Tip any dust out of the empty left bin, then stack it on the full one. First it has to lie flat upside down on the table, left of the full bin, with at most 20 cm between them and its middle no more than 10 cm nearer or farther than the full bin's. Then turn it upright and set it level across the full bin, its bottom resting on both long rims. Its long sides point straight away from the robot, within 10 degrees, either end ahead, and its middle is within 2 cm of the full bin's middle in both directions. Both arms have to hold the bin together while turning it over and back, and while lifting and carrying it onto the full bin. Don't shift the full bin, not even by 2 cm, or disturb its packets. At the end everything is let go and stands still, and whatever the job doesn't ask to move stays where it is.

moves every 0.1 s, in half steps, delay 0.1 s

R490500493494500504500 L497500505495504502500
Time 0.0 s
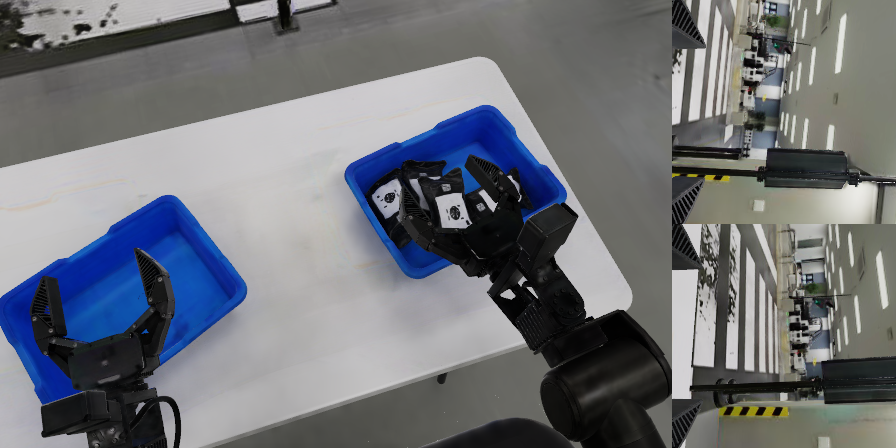C562 R531649350450503587587506550103e594647214 L429641315468478592595491530103e463650173

R481502484489500508500 L496502509488508505500
R465502472482500514500e520490496 L490498515480514508500e414490484
R454508462476500517500e526488497 L489502522475518510500e386484486
R439512448473498518500 L490498529471522515500
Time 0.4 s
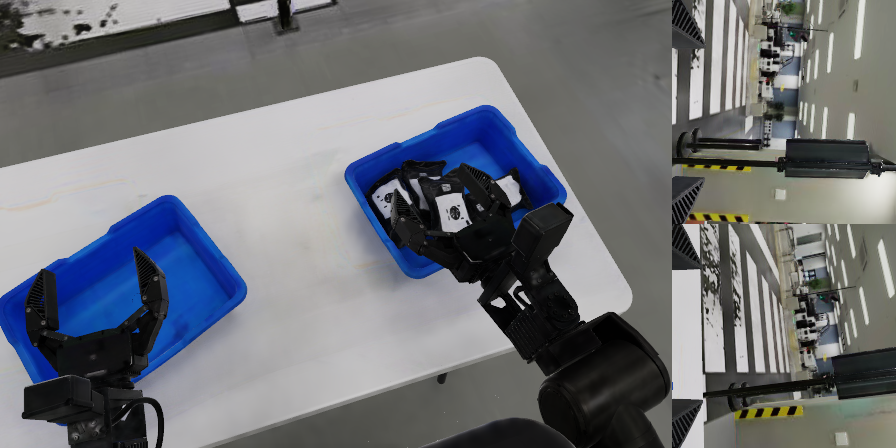C562 R527650347451508587586517547103e594647213 L428643318476488596597497524103e454649172

R433516442469498523500 L487502531468522515500
R431520437466500523500e494498486 L481502533468524515500
R433522438466500523500e503496490 L480506537468524515500
R426528433467498522500 L475508537468522515500
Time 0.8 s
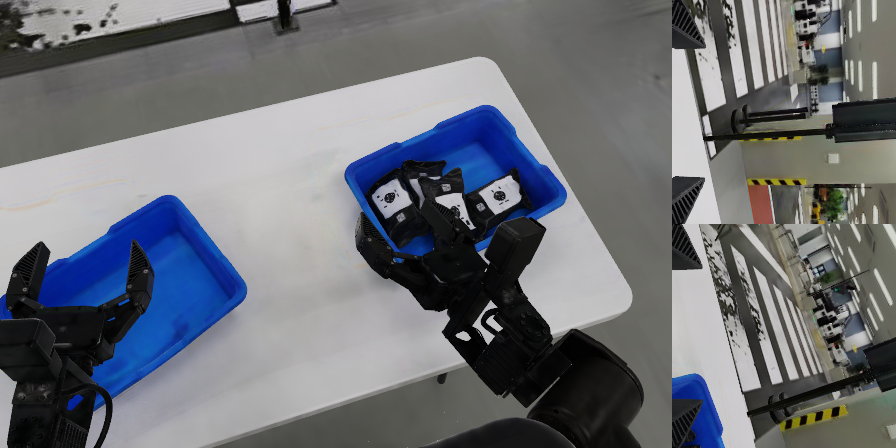C562 R515653336449519584582540540103e593646210 L426647324494512599599510505103e434646175

R428530433469500523500 L477512538468522515500
R426532433468500524500e484498483 L477516538468524515500
R428536433465500525500e495498493 L476522540466524515500
R429540436467498522488 L479528539466522515488
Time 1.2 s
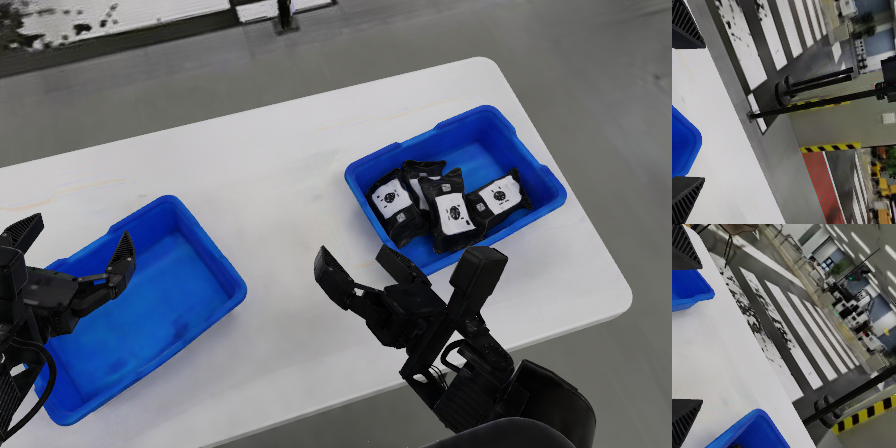C562 R502659325446528580575559530103e589646206 L423651330506533594598518487103e418641187

R430540439466498523488 L480528537466522515488
R435544441466500523477e480502490 L481532535464524514477
R438546445467500522482e489502499 L481532535466524515482
R436544449467498522475 L480534532466522515475
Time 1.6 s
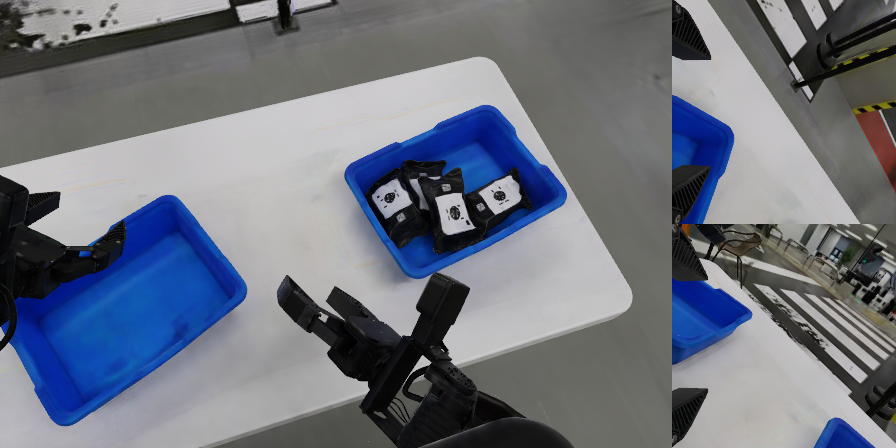C562 R487668311440538570562578511086e584646203 L419660337519560578590520462086e404629207

R440540455466500523482 L483538530464522514482
R445538462466502523478e484508510 L483536530466522515478
R451540465467502522485e497510521 L487536527466522515485
R453538473468498520487 L493538523464524514487
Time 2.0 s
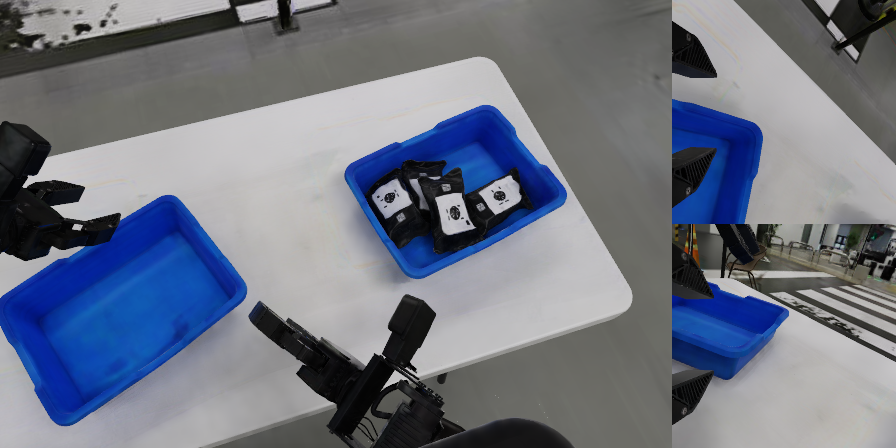C562 R476675303433543561547588491061e580647203 L417668342524580556580516443060e400618226

R456536481467498522493 L492536521464524514492
R467528495472502520500 L492532516469520514500
R477524502477502515500e507514539 L492528512473516514500
R485516504483500512500e524516550 L495520506480512508500
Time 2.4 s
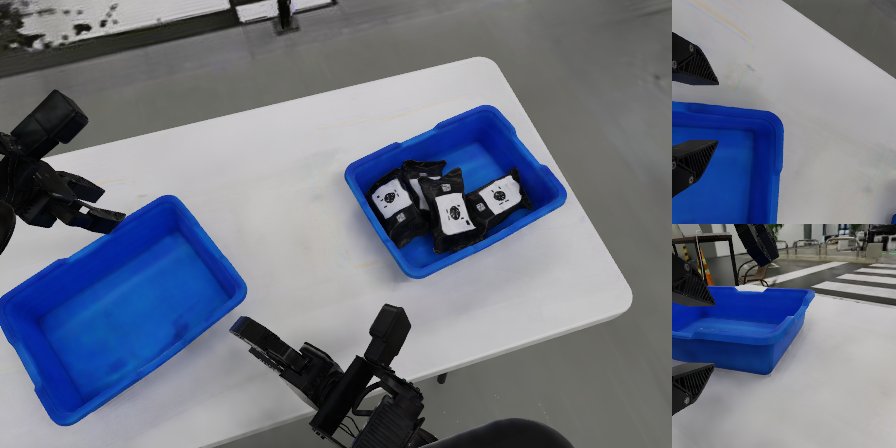C562 R468682299427544551534590471051e577649206 L416676345523592531568507427050e405609244

R489514504488498505500 L496514505486508506500
R492506498494500504500 L494506504494504504500
Re506502510
Re508502511
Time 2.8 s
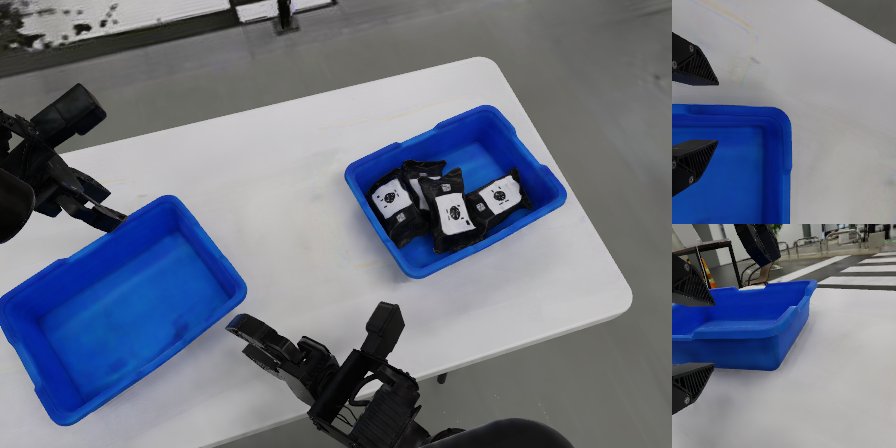C562 R466683300425545548530589464051e579651212 L416678346522595522564503423050e409606251

hold
hold
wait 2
R489504508 L507512508
R480508517 L514522516499502502500
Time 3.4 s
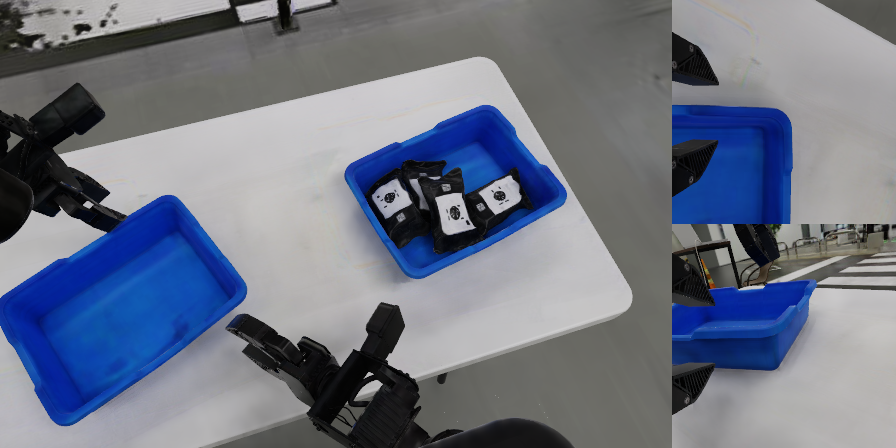C562 R466683300425545548530589465051e580651212 L416678346522595522564503423050e409606251

R467516526e485516548 L520542519
R455524532e482518565 L518556518
R458522526500500500493 L513556509498500499494
R465516521500500500493 L511546505498500499494
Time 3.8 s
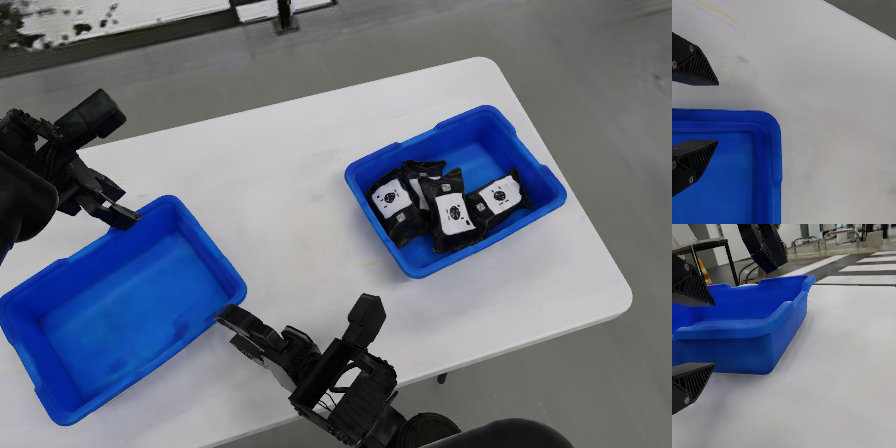C562 R460687304425545548529589464051e577653220 L419685350521595522563504423050e415608255

R476510513500500500485e497506543 L503530504500500500485
R487504509500500500488e512504548 L504520502500500500488
R492502503503498499481 L503512499500498500481
R493502501500498500481 L504508500500500500481
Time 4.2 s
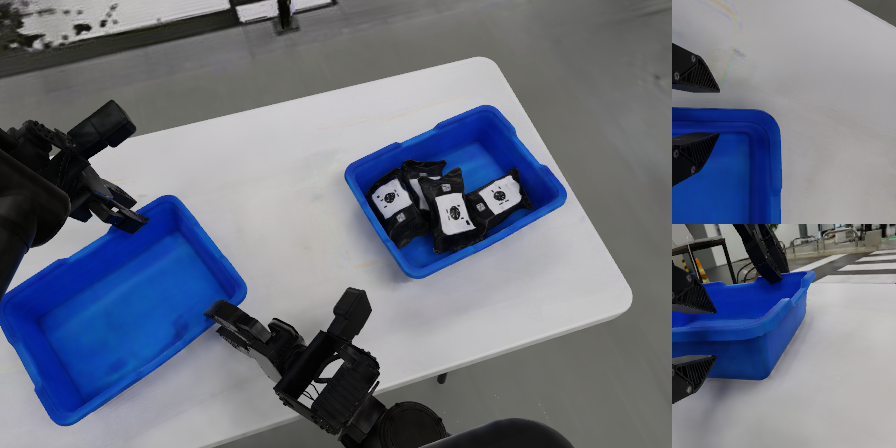C562 R455690307425545549529589464035e575655228 L420691351521595522563503423035e418610257

R497502501500500500481 L504506500500500500481
R499500502500500500483e508500520 L504504502500500500483
R500500500500500500486e509500518 L502504501500500500485
R501502498501500498488 L502502501500500500487
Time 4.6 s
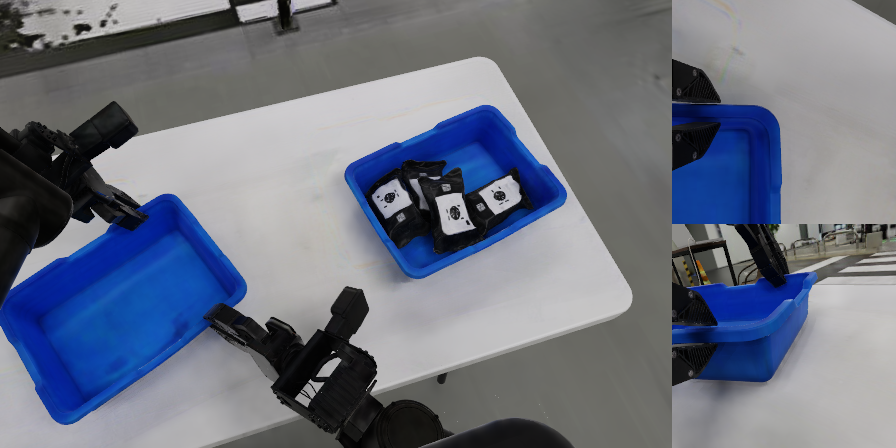C562 R455689308425544549529589464016e576655230 L420692351522595522563503423018e419611257

R501502498501500498493 L502502501500500500492
R501502498498500499493 L502502501500500500492
R499500488502498501493 L494500486496496494491
R496496480508496502490 L485496471494492490490
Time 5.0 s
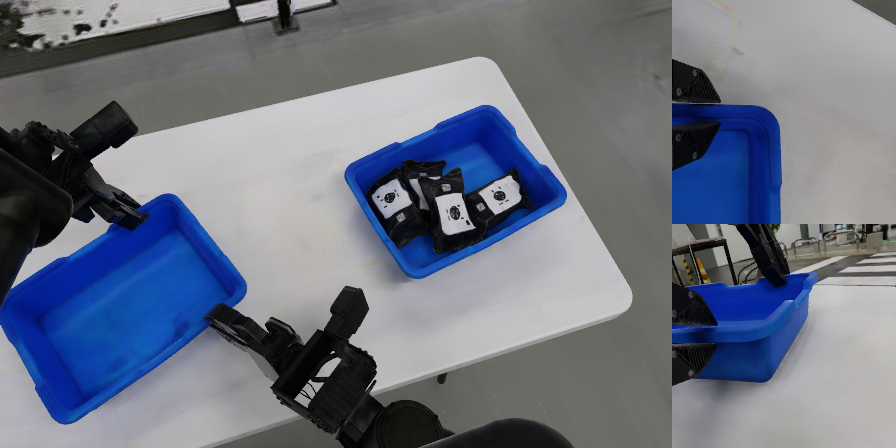C562 R455689308425544549529589465015e576655231 L420692351522595521563503423018e418610256

R493476463520492501490 L472476448488488479490
R492454458528490498490e535496515 L466456437485486472490
R490426457534486494490e539494530 L461432434486486469490
R489408459542480492490 L462414437489490468490
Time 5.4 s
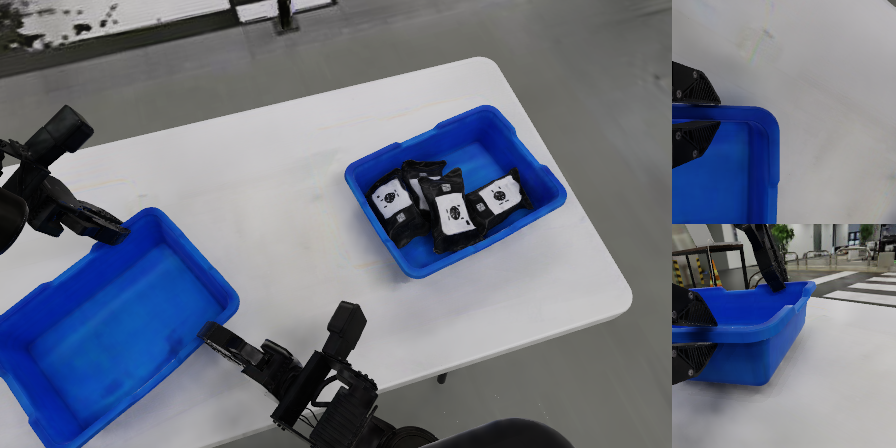C562 R454687301423540549531592475015e580654231 L417688341534593515568487428015e413610252

R487404463544478493490 L467408444491494469490
R494414466541478489490 L474412449494498471490
R501424471539478488490 L480420450499500470490
R504428473541478489490 L481426448501500471490
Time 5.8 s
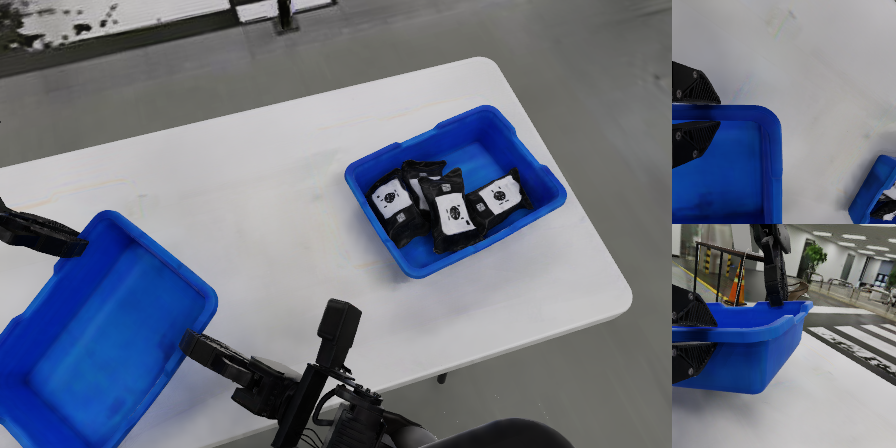C562 R453668293418531548541591511013e588653238 L410670327555583510565464433016e403604243

R510438476543478490490 L486434446503502472490
R513440478542478492490 L491442446507502472490
R520446483542478492490 L496448445511504472490
R524448483541478493490 L501450443515504474490e465486427
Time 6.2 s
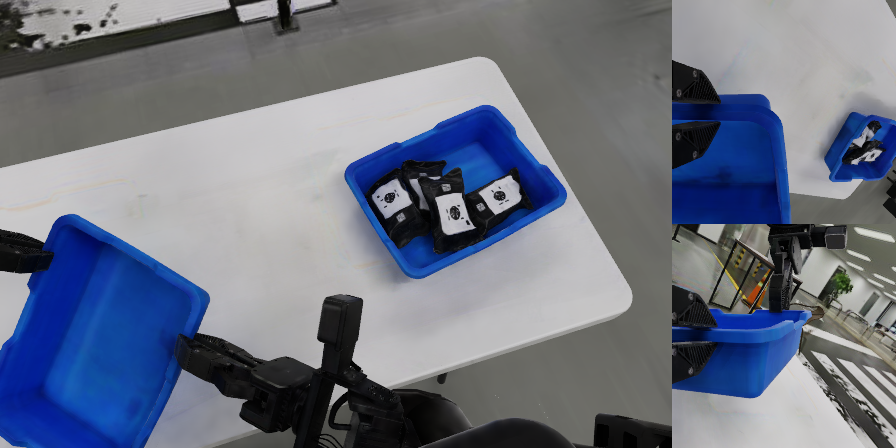C562 R455656289413524543543579543013e596649247 L408657316572569512555454431016e396603233

R533454487543478494490 L511454441519504476490e465484416
R538456485543480494490 L518460435520506478490
R547462490544482497490 L531466437524506478490
R554460491544480497490 L536466435528506478490
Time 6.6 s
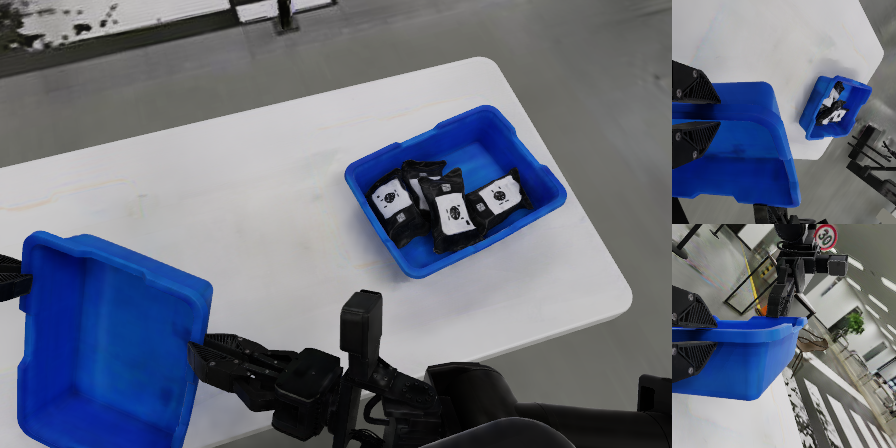C562 R462648285408516536538560570012e607641255 L411647305583552518545456422016e390600216

R562466497544482497490 L546470434531506482490
R566466501545482500490e571428510 L552472434533506483490
R566470506542484501490e564426505 L556478436534506485490
R565472512541486502490 L560482438533506487490
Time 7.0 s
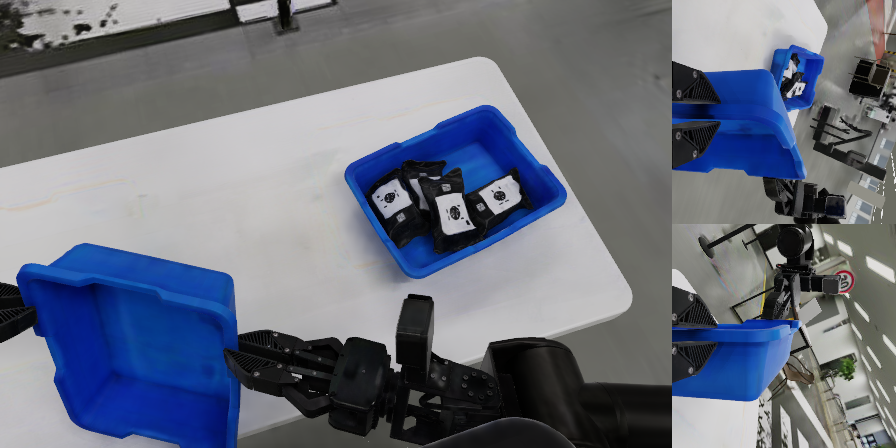C562 R472642283404509526528538588012e619630258 L419640294589537526538469413016e387597200

R563472517541484502490 L560486442533506492490
R561478521539486502490 L560492445532506494490
R557478524540486504490 L562492446533506496490
R556482523540484504490 L566494448536506500490
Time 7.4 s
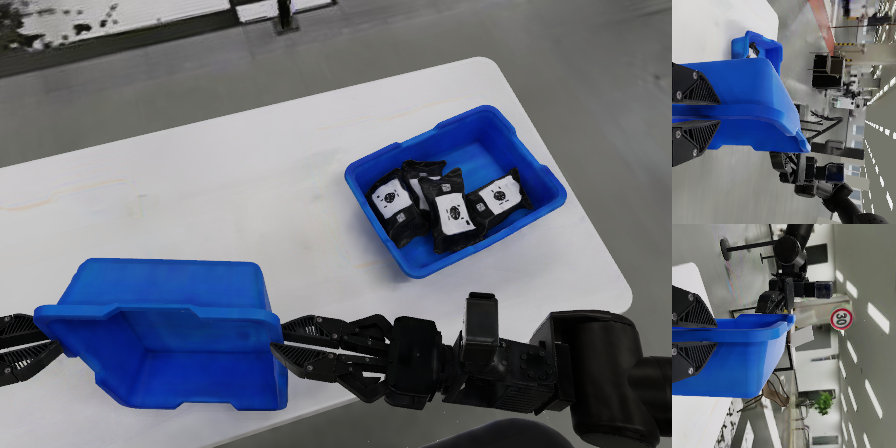C562 R486637285401500514514509599012e630614261 L432635284592522532534495406014e387588189

R552486526542484505490 L567498450538506505490
R546490525545484504490 L567498450539506508490
R537496520545484504490 L560502451539506512490
R532500516545484504490 L554506453539506515490
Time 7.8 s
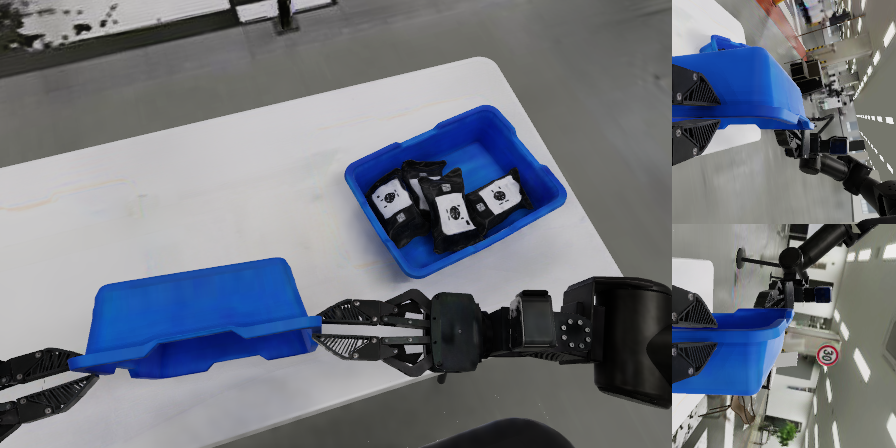C562 R496636288400495501501479598013e632608262 L443635276591518537532524408012e387584186

R523510511542484505490 L544514459539504517490
R515516510540486504490 L536518464536504518490
R510524507540488504490 L527526469533506519490
R506526505542488505490 L521530475533506519490
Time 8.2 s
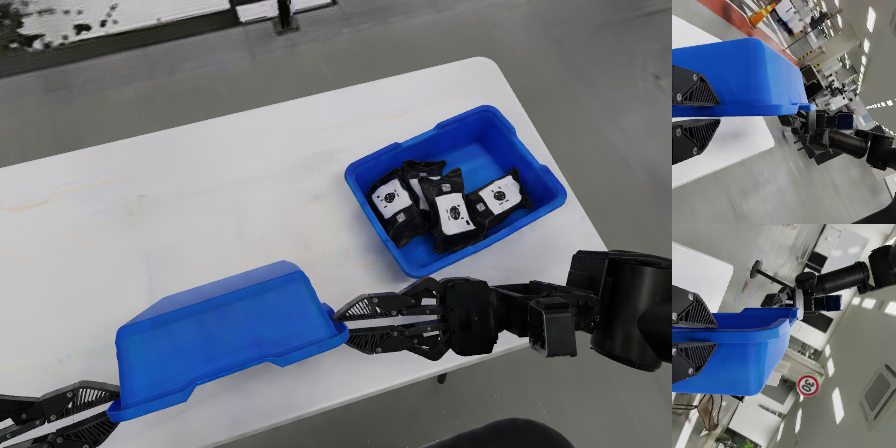C562 R501639289401495489492454589013e630611263 L449638270589520541527549417011e387582185

R503540508543488503490 L514544485535506519490
R500546509543490503490 L509552491535506519490
R496560512544490501490e458560499 L501564503535506519490
R494568513545492500490e453560499 L496570512536508518490
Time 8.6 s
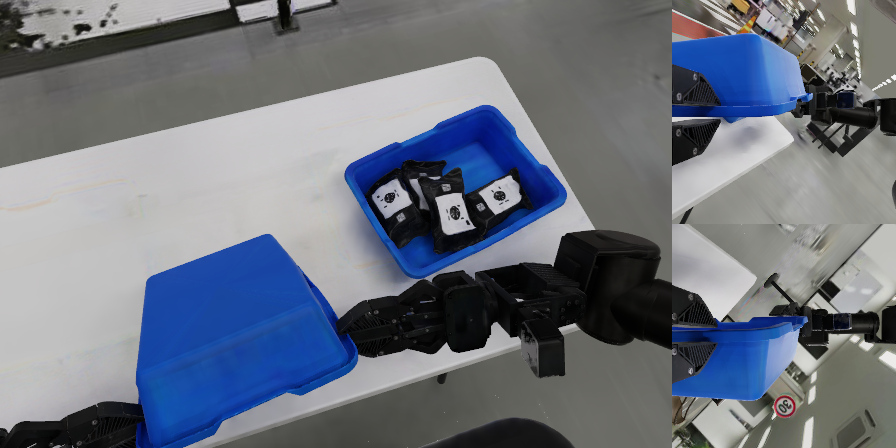C562 R502650289402500478485427566012e623621265 L452649267587522544514574434012e387586186

R493576519546494498490 L492580525535510519490
R494580522545496495490 L488584534533510519490
R490582529544498493490 L484586546532512520490
R492586530542500492490 L484588555530512521490
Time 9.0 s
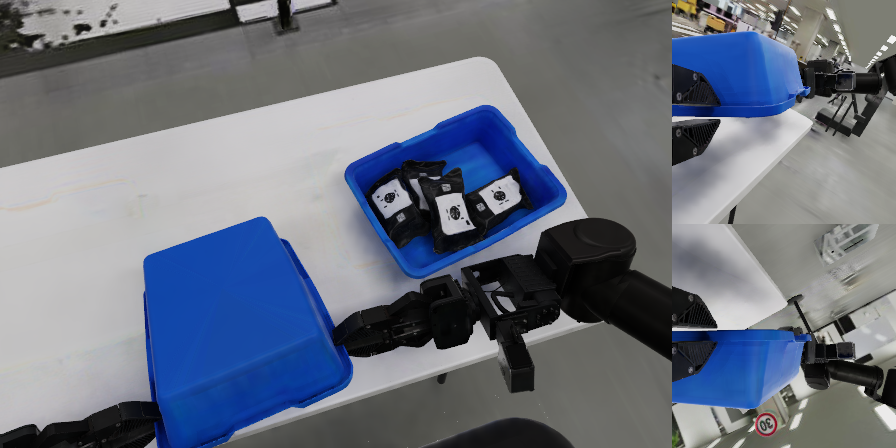C562 R501668293404512476479410539011e614631265 L450668270587524543498589454012e389599192

R491582531538502490490 L482582560527510522490e525582544
R491580527535502488490 L482578560525510521490e529576545
R492580521531504486490 L482576554524510519490
R495582515530506484490 L484578550522510520490
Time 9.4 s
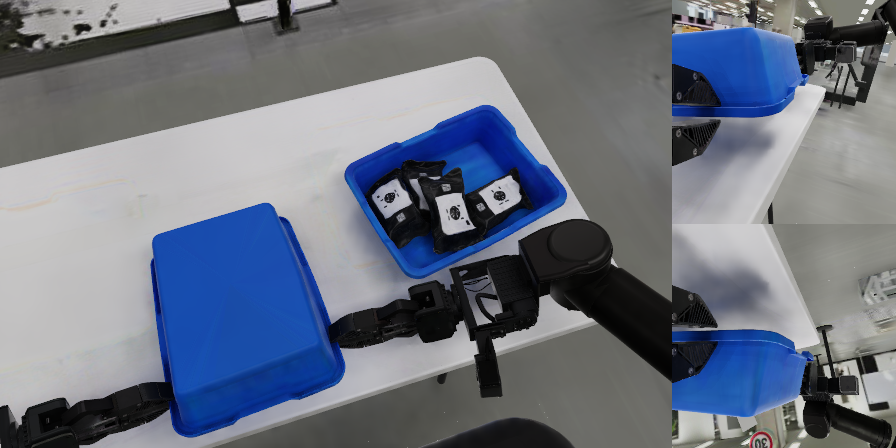C562 R499686299405526483472405513012e609636263 L447686280587531539479594472013e393614201

R495568506524506487490 L487564536516508517490
R495556497519504489490 L489554523511506514490
R495538493512502493490 L492538512508504511490
R497526492510502494490 L496526509506502505490
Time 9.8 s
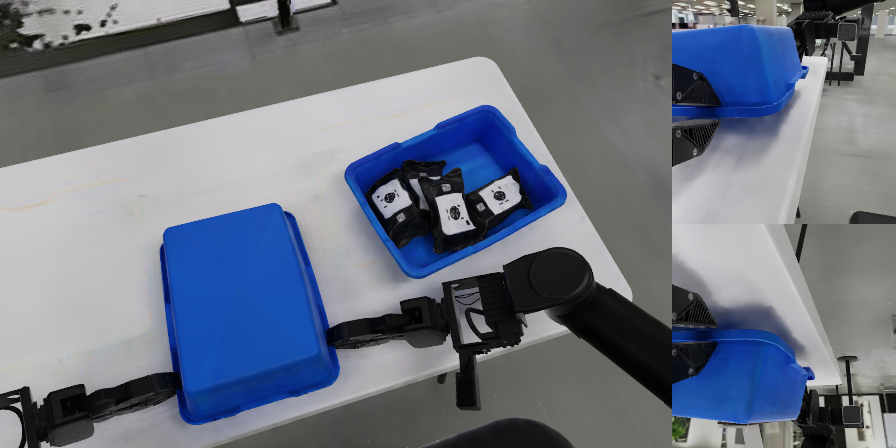C562 R499700302407536493464407500013e608639259 L444699285585536537468593483013e397621208

R501508494505500498514 L494508504504500502514
R505498494503498499509 L492496503502500501508
R517494502500498500507 L480490499502500501506
R530496506 L470492497
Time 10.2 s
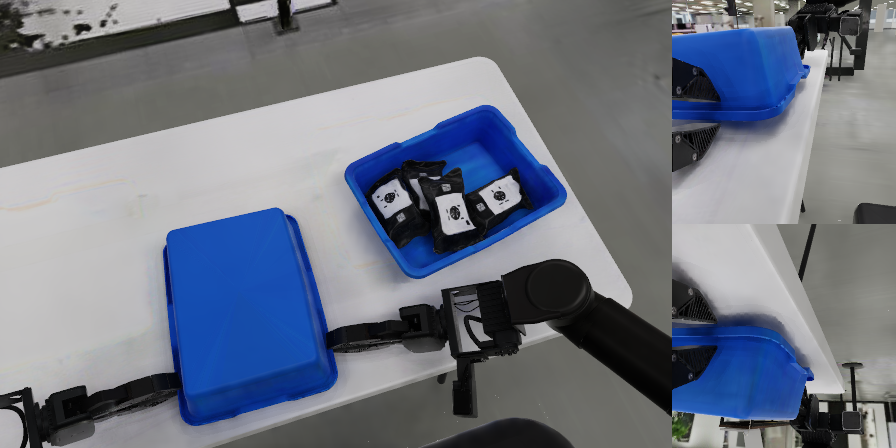C562 R499702301407537495463407497020e609639257 L443702286585537538466593485020e398622209

R528498507509498478511 L475498497498500517500
R518498504517498457511 L487504498496500536500
R503484499521496457527 L503498499498504539500
R502486496519494456522 L508498497498504537500
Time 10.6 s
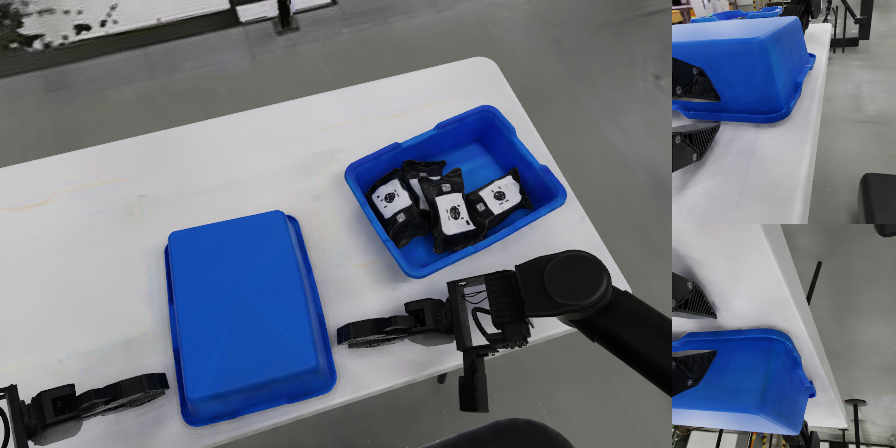C562 R504702303415552497448415493028e613636257 L438702285579549537454587483020e395618206

R495488496517496461528 L512498499498502530500
R490486497515496469518e484510505 L513498500498502526500
R490492493507496486511 L512498499500502513500
R491492496 L506494501
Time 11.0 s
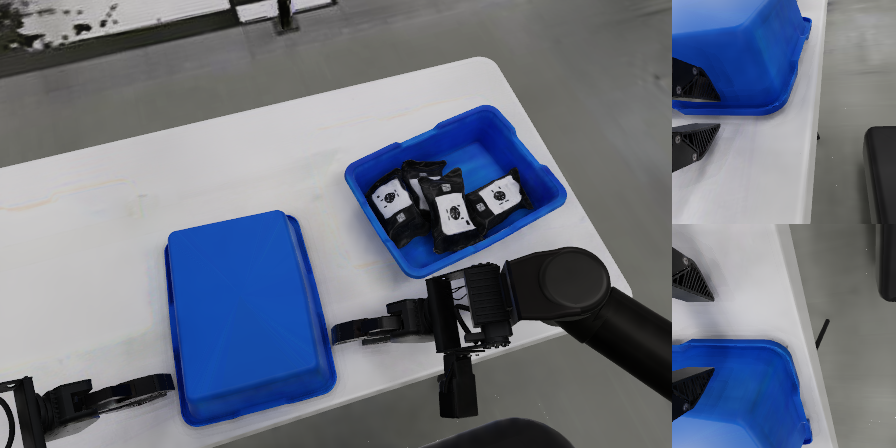C562 R504701303434575504426435483060e613636258 L440703285565567535434573483020e393613200

hold
hold
hold
hold
hold
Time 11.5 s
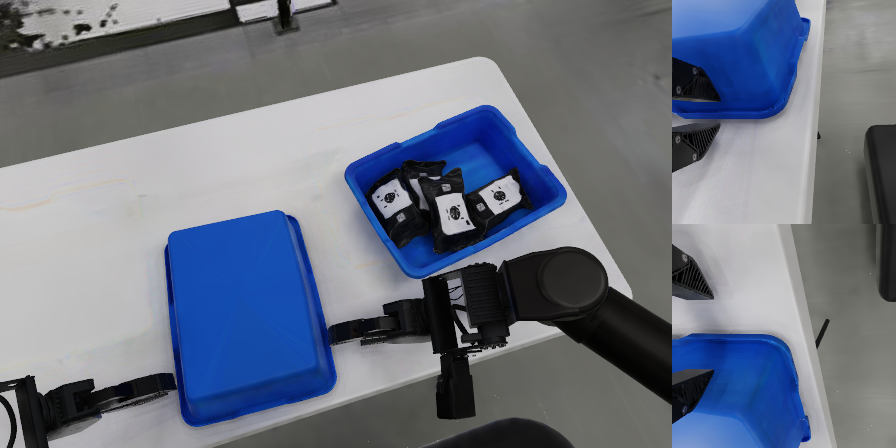C562 R504700303434575504426435482062e612637258 L440702285565568535433573483020e392612200

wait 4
R482498491503500499500 L513500500500502500500
R466496483 L525498499
R462492481 L527496500
R476494490 L521496502
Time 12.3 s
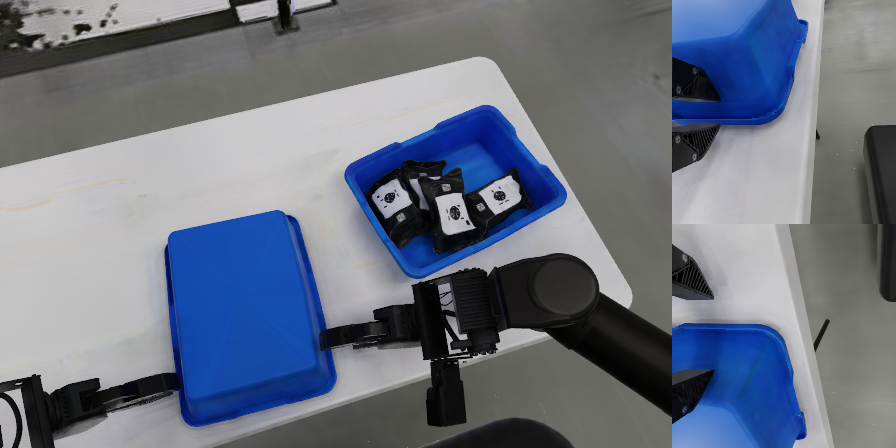C562 R501700301434575504425436481062e610638257 L442702285565568535433572484020e392613200

R480488495499500511500 L514496503500502496500
R476482490496498522500 L515496501502502492500
R473476487490498533505 L516496499501502489500
R471472486489500537505 L517494497502502487500
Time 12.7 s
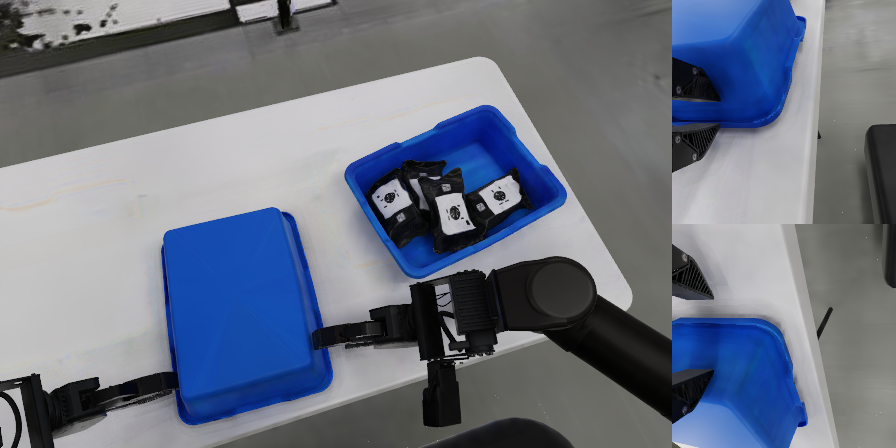C562 R498699301430572505429432480062e610639257 L442702286564568535433572484020e392613200

R470476483486500538506 L517494497502502487500
R470482483487498540500 L519496498502502487500
R474490485487498540500 L521496497502502487500
R478496485486500542500 L521496497501502489500
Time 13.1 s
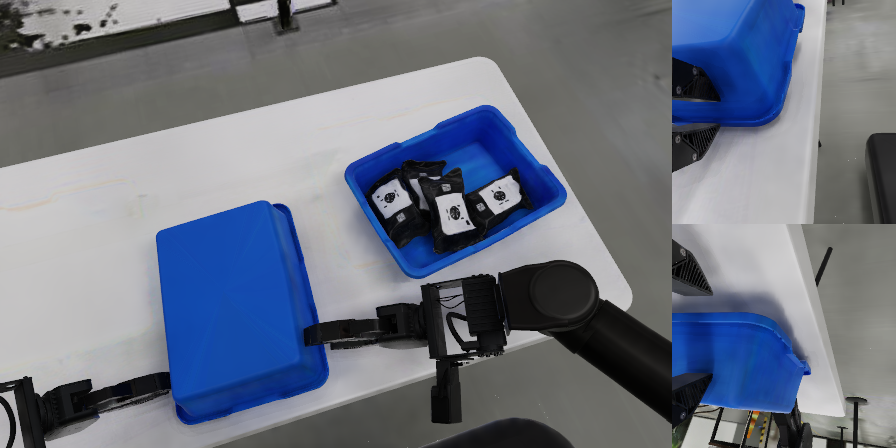C562 R492693300412547499454413486069e610639255 L440701286568564536437576485020e393613200

R488496488489500528490 L521498497500502491500
R498498486492498512490 L520498496500502491500
R503496490497498505481 L517498497500502491500
R510504494499500502483 L515498496499502493500
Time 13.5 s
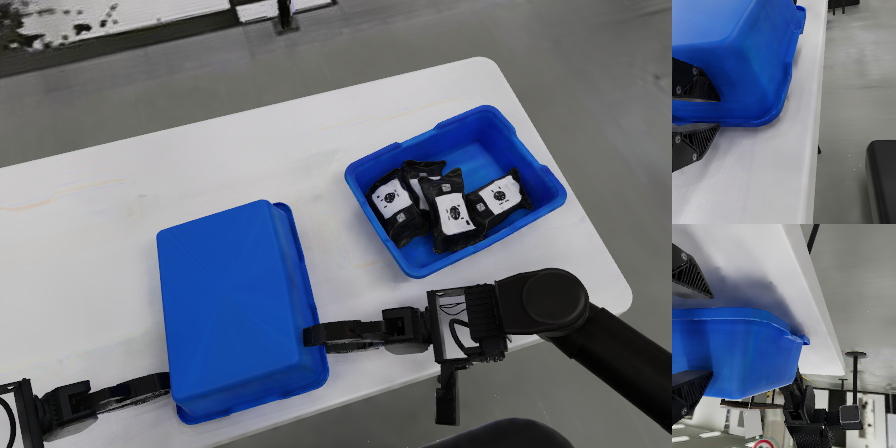C562 R491691299405532497469405491062e609640254 L441701286570561537439578485020e393614201

R513510495498500499481 L513500495499502493500
R513512500499500497483 L511500496502502492500
R514512503502500496481 L511500496502502492500
R513510502502500496481 L508500497501500494500
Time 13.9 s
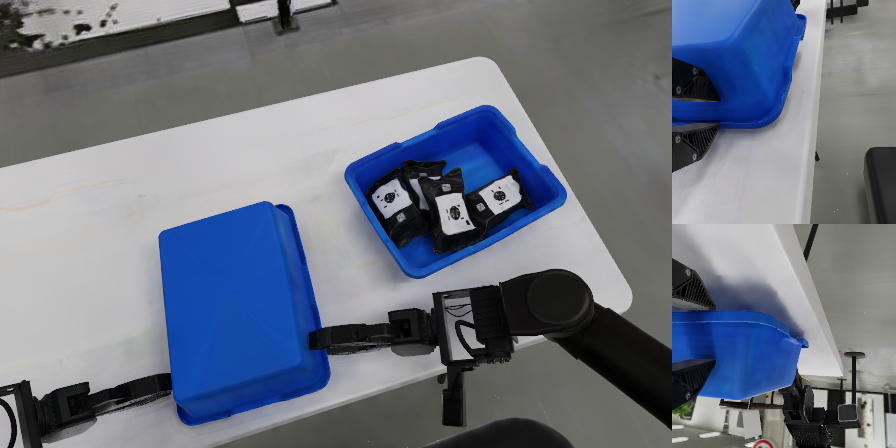C562 R493693298405532497468406491043e610640254 L441701285573558537442580487020e393614201

R513510502500500496481 L505502498500500496500
R512510504500500496481 L504502497500500496500
R510508503501500498481 L504500497
R507508504500500500484 L503500499498500495500
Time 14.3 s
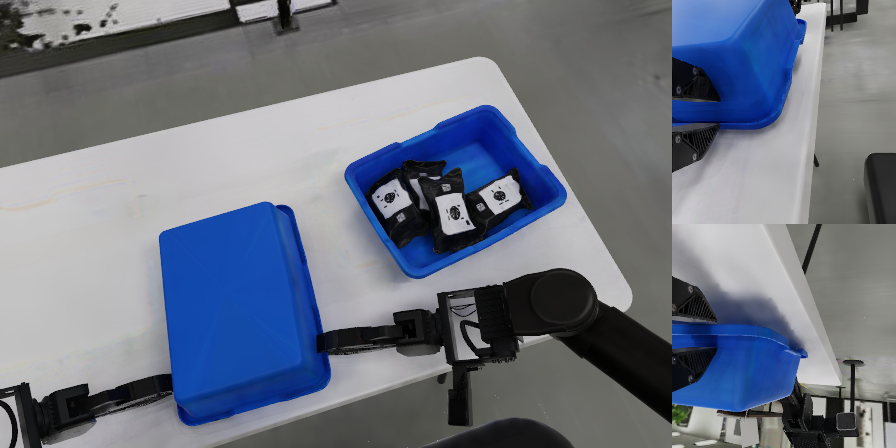C562 R496695298407535497465407490020e611639254 L441701285574556537444582487020e394615201

R503504504496502500487 L501500498498500495500
R499498502493502501490 L500498500497502496500
R499496502487502503495 L497492501494502490516
R500496504481504506495 L497488505491500482516
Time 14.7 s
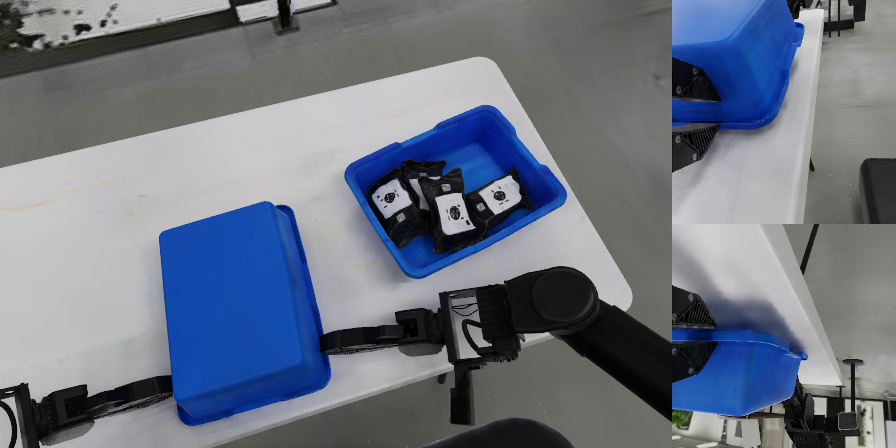C562 R496695299406535496465406494012e610639254 L442701284577554535447584486022e394616203

R501494507478504509495 L500484509488498479525
R501492507476502508490 L504478511486498475517
R502492510478502509490 L508474511490496471515
R502496510482502509490 L512474512493494470508
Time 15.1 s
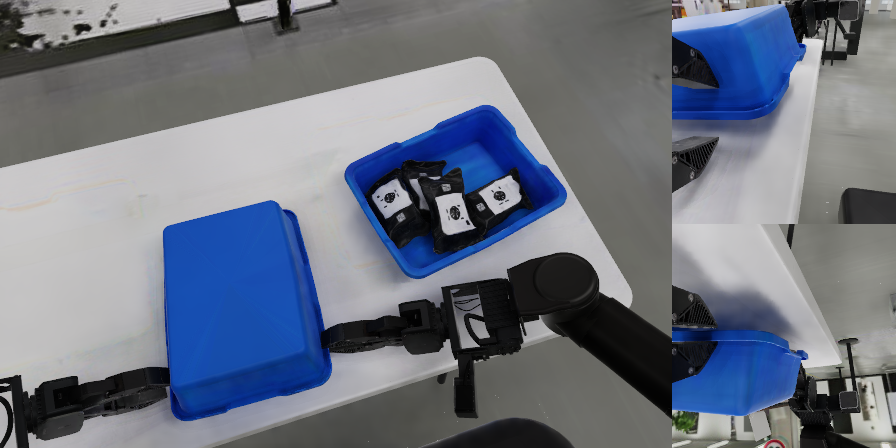C562 R497694299405529493470405507012e609640257 L442698285583545532460589479045e396618209

R501496507486502506490 L513478511495492464496
R499494506489500504490 L513478511501490458495
R498496504 L506488505502492470485
R499500502500500500490 L501494503501496485487
